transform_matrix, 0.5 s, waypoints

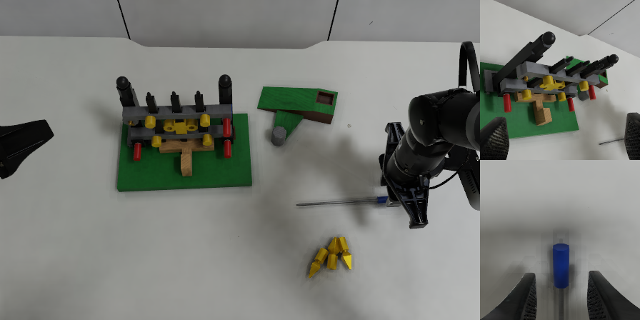R 302 -256 39, 0 -2 -100, -100 -7 0, 30. L 274 237 250, 71 -55 -44, -16 -73 66, 68. Camera 11 -14 700, 47 0 -89, 1 -100 0
right matrix: 0.066 -0.998 0.000 0.302 -0.998 -0.066 -0.018 -0.256 0.018 0.001 -1.000 0.039; gripper: 0.030
left matrix: 0.684 -0.155 0.713 0.274 0.406 -0.731 -0.548 0.237 0.607 0.664 -0.437 0.250; gripper: 0.068

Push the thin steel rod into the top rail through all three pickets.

right matrix: 0.057 -0.998 0.004 0.302 -0.998 -0.057 -0.030 -0.257 0.030 -0.002 -1.000 0.015
left matrix: 0.684 -0.157 0.712 0.274 0.405 -0.731 -0.550 0.237 0.607 0.664 -0.437 0.250; gripper: 0.069
